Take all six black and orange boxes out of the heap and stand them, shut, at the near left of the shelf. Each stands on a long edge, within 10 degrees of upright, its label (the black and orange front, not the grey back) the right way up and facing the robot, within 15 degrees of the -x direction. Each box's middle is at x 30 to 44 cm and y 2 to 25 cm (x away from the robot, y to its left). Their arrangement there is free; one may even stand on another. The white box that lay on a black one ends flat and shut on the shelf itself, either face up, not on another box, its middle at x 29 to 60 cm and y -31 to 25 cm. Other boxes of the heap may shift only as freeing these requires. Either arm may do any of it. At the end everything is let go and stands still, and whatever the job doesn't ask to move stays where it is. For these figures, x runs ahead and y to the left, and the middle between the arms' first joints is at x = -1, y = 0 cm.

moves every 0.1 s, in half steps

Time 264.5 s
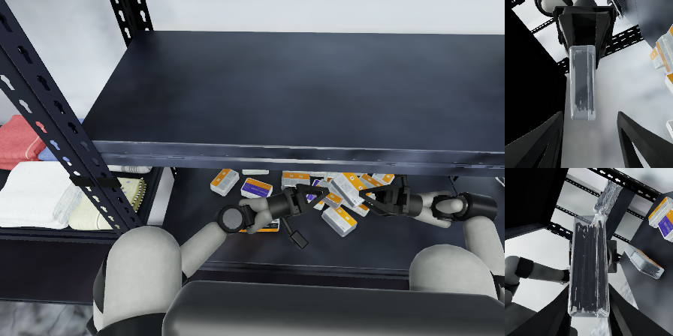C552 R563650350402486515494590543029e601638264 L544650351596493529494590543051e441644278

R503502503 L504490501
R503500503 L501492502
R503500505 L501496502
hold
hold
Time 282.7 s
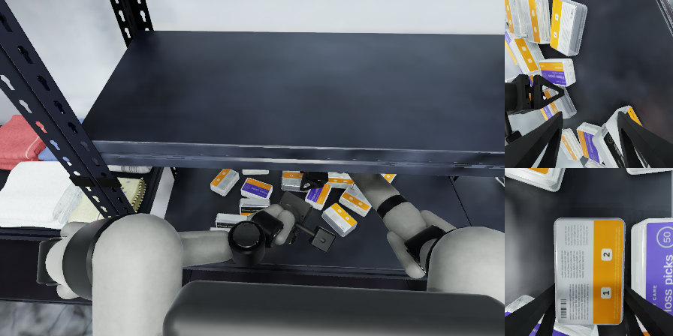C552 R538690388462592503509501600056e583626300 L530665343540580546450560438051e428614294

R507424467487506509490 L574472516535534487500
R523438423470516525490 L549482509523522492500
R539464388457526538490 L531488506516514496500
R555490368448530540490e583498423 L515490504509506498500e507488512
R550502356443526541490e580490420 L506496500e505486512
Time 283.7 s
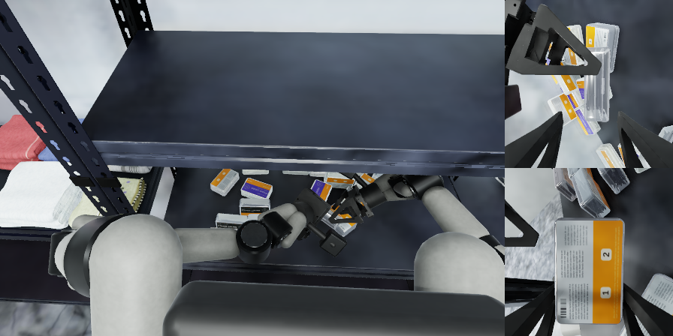C552 R551675347419555479523563574056e608624275 L540661345551570551446572456051e431614297

R501500490
R499494504
R496494501
R496494501
R498494501
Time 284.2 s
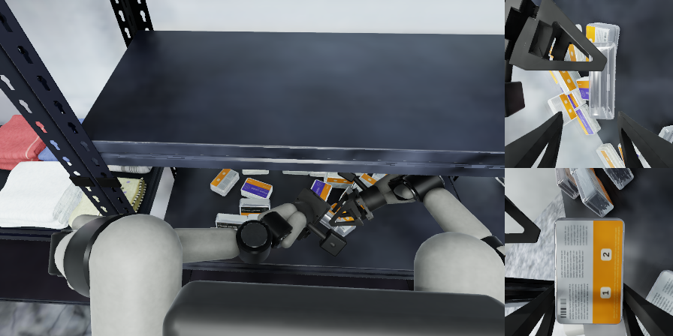C552 R551675346419555478523564573056e608623275 L540661345551570551446572456051e431614297

R498496501
hold
hold
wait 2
L503514505
L505526512500502500500
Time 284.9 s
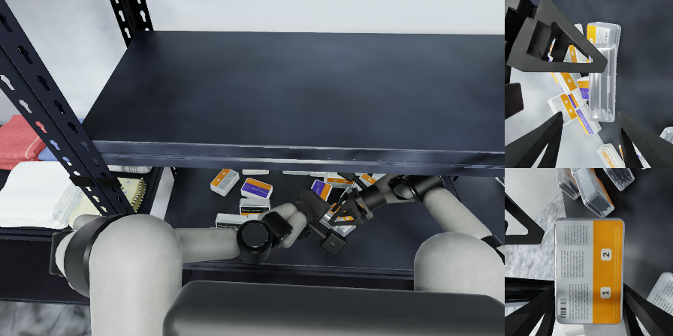C552 R551675346419555478523563574056e608623275 L540661345551569551446572456051e431614298

L513538520
Re506484508 L522540527
Re506480508 L523534521
L521526514
R504506499 L512514508499502498460
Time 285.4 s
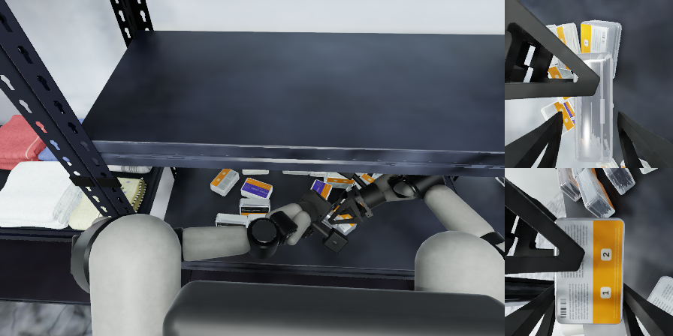C552 R550674346419555478522562575056e609620275 L544670350551569551445572457044e436619299

R501506496 L505506504499500498460
R499504496 L499502502498500499463
R499504496 L501498502500500500472
R501504498 L501498504500500500472
L499498504500500500472
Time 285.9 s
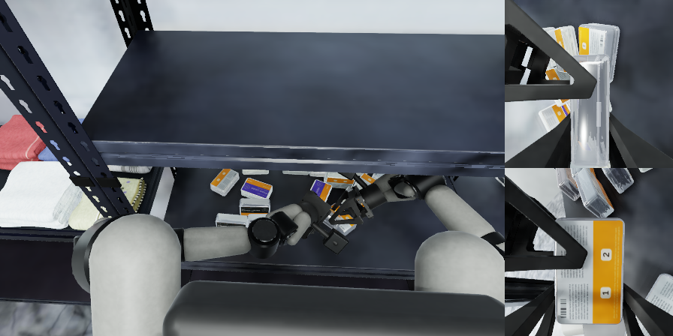C552 R551674346419555479523563575056e609620275 L544671350552570549445571456029e437620299

R500502500500500500525 L501496504
R500500500500500500525 L499498504
R498500499500500500522 L499500504
L501504496
L501502496
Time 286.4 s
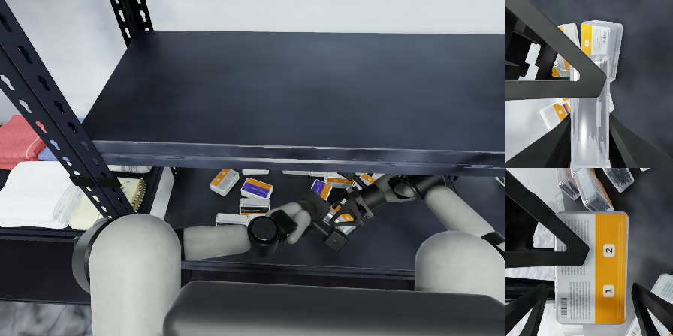C552 R551674346419555478523563575079e610620275 L544670351552570550446572457029e437620299

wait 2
R514490504
R525482507
R554470517502504492500 L493500496496496499490
R574458524506508487500e527442499 L485500494490492499490
R556488523515520467500e528454483 L464498486473480499490
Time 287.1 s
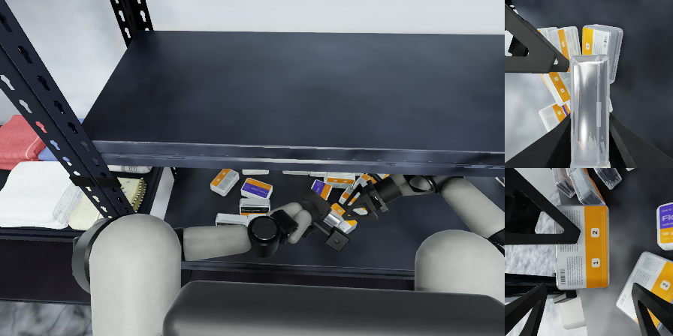C552 R561670350423563485533558575079e613615275 L544669349551572548448570451029e436620299

R530528520527534445500 L443502482461470500490
R500548500523536444500 L427502480452464500490
R499562489519536447500 L421504472444460499490
R503552497519532451500 L417502469442458499490
R500538506520530456500 L420502468442460499490
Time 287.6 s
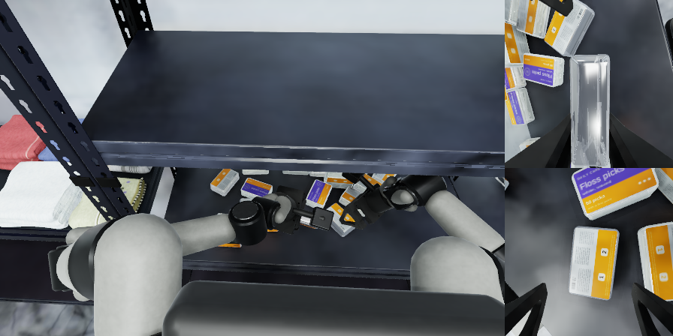C552 R566680354465591522575512565079e612620269 L527668344541588526473539412029e429619294

R495524505514520471500 L418504465442460501490e469484483
R490518499509512484500 L418504465442460501490e471484484
R498508499505506491500e495504503 L419542476461472500490
R498502499e507488506 L421582487479484501490
L438598477485494502490
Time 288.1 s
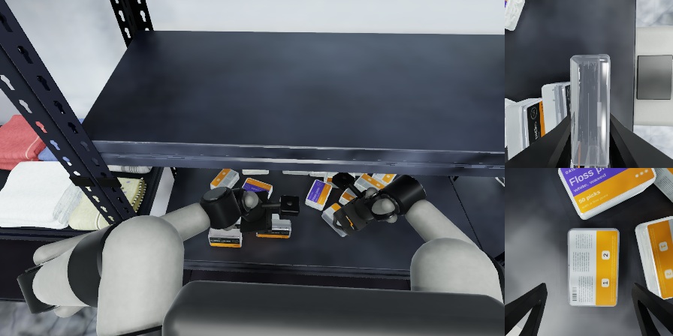C552 R564683353477593529580501560079e608627268 L509677339538592504496506400029e422619287

R508496508 L456586486493496502490
R503498505 L471548500e490490491
R501498504 L474526503e489478501
Re509482506 L478510504
Re509482506 L488502505
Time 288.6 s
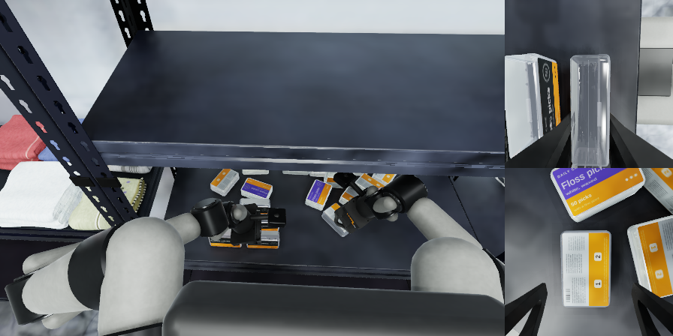C552 R565682354478593530580500560079e609626269 L503687338538592503497504400029e420619283

L494502500
L494502500
R497504495 L494502500
R499502498 L494502500
L494502500
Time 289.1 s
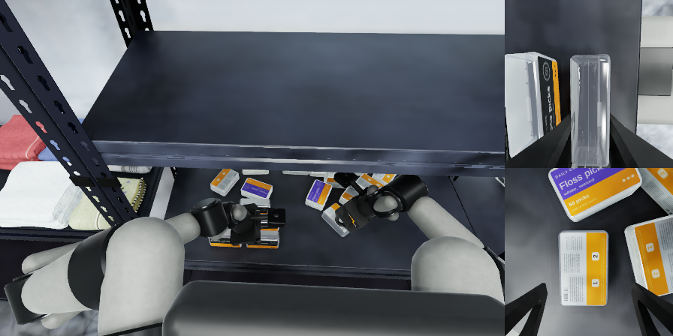C552 R565682354478593530580499560079e609625269 L503687338538592503497504400029e420618283

R499502498 L496502501
hold
hold
hold
hold
R497508497 L500500500500500500514
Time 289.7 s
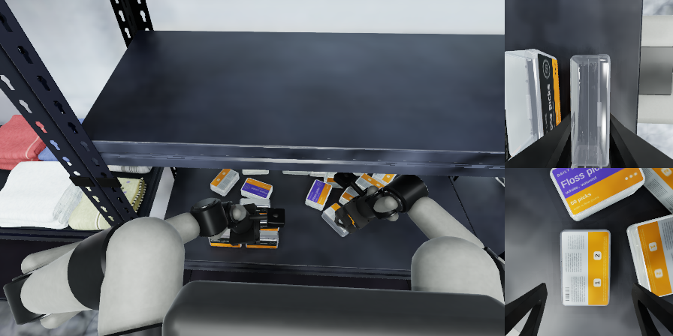C552 R565683354478593530580500560079e609625269 L503687338538592503497504400029e420618283

R495516495 L500500500500500500514
R496532493 L500500500500500500512
R498544493
R500548494e498500499 L504490499e500482515
R497540497e499500502 L511478499e501476519
